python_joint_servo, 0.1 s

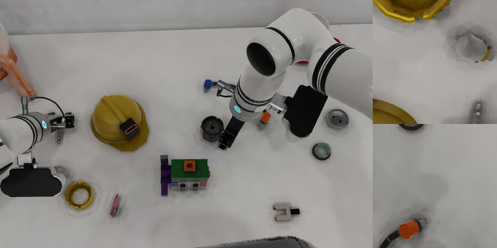R joints 69 105 -138 -35 78 63 160, 413 -103 32, 8 10 -99, -81 59 0, 35. L joints -48 -91 156 55 -42 -23 122, 503 235 15, 56 -8 -83, 12 99 -1, 28. Camera 98 21 775, 43 -5 -90, -12 -99 0
right.servo_j([1.213, 1.834, -2.416, -0.619, 1.358, 1.093, 2.790])
right.gripper.move(0.035)
left.servo_j([-0.837, -1.582, 2.725, 0.951, -0.735, -0.409, 2.134])
left.gripper.move(0.028)

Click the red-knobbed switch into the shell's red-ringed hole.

right.servo_j([1.218, 1.856, -2.411, -0.575, 1.362, 1.078, 2.765])
right.gripper.move(0.036)
left.servo_j([-0.835, -1.583, 2.716, 0.951, -0.737, -0.412, 2.143])
